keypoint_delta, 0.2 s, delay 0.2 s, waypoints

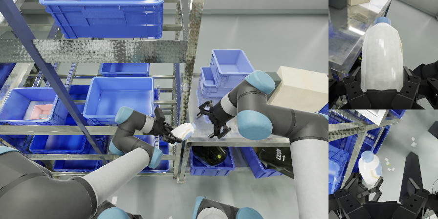R 169 560 400, -37 92 12, 46 30 -84, 85. L 64 682 432, 82 57 1, 23 -32 -92, 68. Camera 946, 0 75 66, 100 0 0

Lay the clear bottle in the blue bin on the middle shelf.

R500500500498498503502500495 L358599531490519559494499478
